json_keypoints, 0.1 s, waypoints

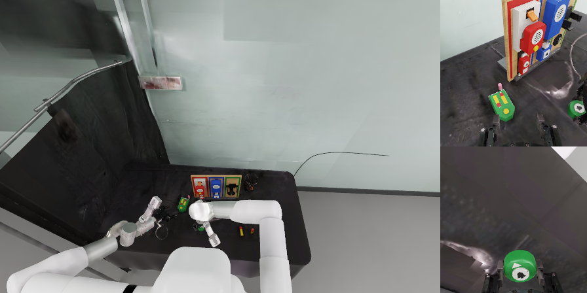R 386 65 56, 10 8 -99, -63 78 0, 46. L 419 224 154, 72 -49 -50, -56 -83 0, 56. Camera -41 -64 1186, 67 5 -74, 8 -100 1
{"right": {"points": [373.0, 55.6, 175.1, 406.3, 39.7, 56.2, 364.9, 90.9, 56.0]}, "left": {"points": [332.7, 282.3, 214.0, 397.7, 192.6, 154.4, 440.1, 255.6, 154.0]}}

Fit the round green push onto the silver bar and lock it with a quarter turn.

{"right": {"points": [376.4, 46.6, 190.0, 407.7, 35.2, 71.8, 377.3, 77.4, 71.2]}, "left": {"points": [332.5, 282.0, 213.8, 397.6, 192.1, 154.2, 440.3, 255.5, 154.2]}}
